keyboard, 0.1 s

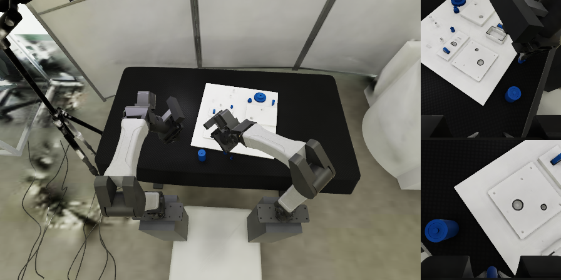R 55 880 427, -31 89 33, 72 -1 70, 13. L -143 786 436, 62 74 26, 39 0 -92, 30. Camera 955, -1 88 47, 100 1 0

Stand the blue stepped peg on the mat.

R> a2 f6 s3 x13 L> x1
